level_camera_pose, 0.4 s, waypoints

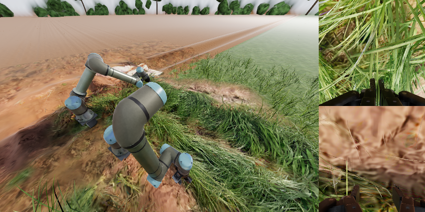R 165 874 118, 8 99 -9, -66 12 74, 55. L -112 731 1146, 39 86 34, -26 -25 93, 6. Camera 969, 0 71 70, 100 0 0
R541718280508599491434512574055 L472683537539586534474475593006

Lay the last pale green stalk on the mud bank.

L433693565511594531468474591000
